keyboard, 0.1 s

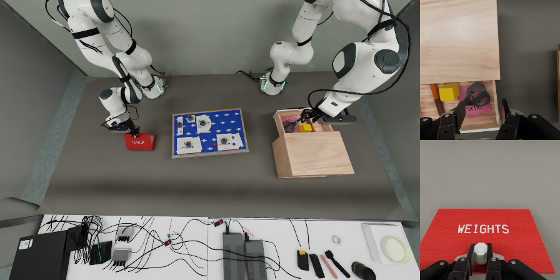R -583 931 371, -2 95 -31, -100 -1 2, 19. L 468 658 329, 0 100 0, -100 0 1, 53. Camera 1054, -4 94 33, 100 4 0

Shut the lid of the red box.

R> s1 x19 L> x1
